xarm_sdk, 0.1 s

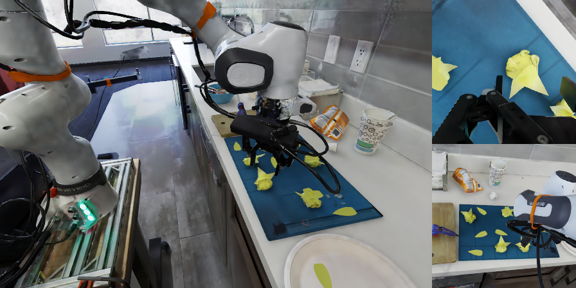R 507 -124 71, -2 2 -100, -69 73 3, 69. Camera 289 -535 451, 17 82 -55, 97 -22 -4
arm.set_servo_cartesian([506.6, -123.5, 70.7, 178.3, -0.2, -136.7])
arm.set_gripper_position(661)

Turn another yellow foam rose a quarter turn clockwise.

arm.set_servo_cartesian([508.0, -124.6, 65.8, 179.9, 0.2, -129.7])
arm.set_gripper_position(660)
